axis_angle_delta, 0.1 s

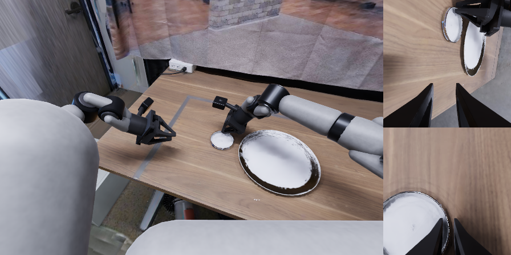R 558 -63 21, 18 45 -87, 92 -38 0, 12. L 459 129 100, 12 -82 -55, -6 -56 83, 24. Base. Camera 64 60 544, 70 0 -72, 0 -100 0

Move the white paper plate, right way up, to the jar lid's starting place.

right position: 0.0 -0.2 -0.2; rotation: -0.88 0.47 0.01 0.3; gripper: 0.0
left gripper: 2.3
base: 0.0 0.0 0.0
